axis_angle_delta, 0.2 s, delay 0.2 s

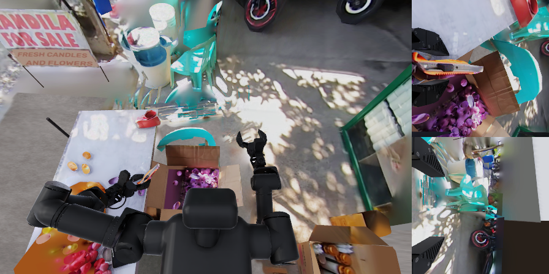R 591 -232 174, 96 14 -24, 15 -99 -1, 108. L 335 362 23, 58 -37 -72, -54 -84 0, 48. Camera -39 3 1198, 49 1 -87, 2 -100 0

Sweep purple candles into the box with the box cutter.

left position: 0.1 0.5 2.9; rotation: -0.61 -0.69 -0.38 0.6; gripper: 0.3
